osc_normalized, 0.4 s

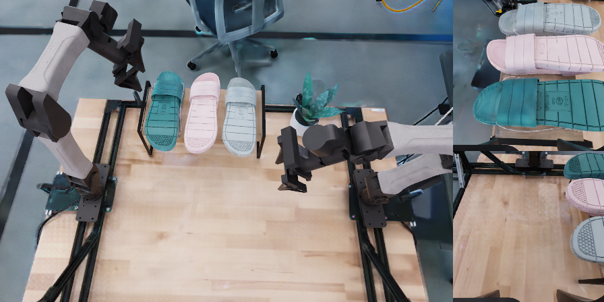R -13 -127 263, -3 73 -68, 100 3 0, 73. L 292 293 269, -2 -68 -74, -100 -2 5, 74. Camera -314 23 1041, 43 0 -90, 2 -100 1

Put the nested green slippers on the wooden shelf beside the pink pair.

[0.000, 0.000, 0.000, 0.000, 0.000, 0.000, -1.00, -0.044, 0.072, 0.020, -0.003, -0.042, -0.005, -0.99]
